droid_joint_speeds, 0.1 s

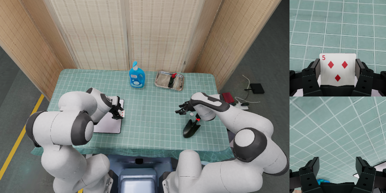R joints 86 -33 -106 -143 15 150 47, 480 -280 123, 20 60 -77, -83 53 20, 58. L joints 30 6 -36 -147 -51 145 83, 433 140 105, 2 -51 -86, -100 -3 0, 52. Camera -86 -21 1189, 53 0 -85, 3 -100 2

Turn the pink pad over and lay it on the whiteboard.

[0.60, 0.34, -0.62, 0.15, -0.36, 0.03, 0.61, 0.31, -0.19, 0.10, 0.14, -0.14, 1.12, 0.50, -0.97, 0.85]
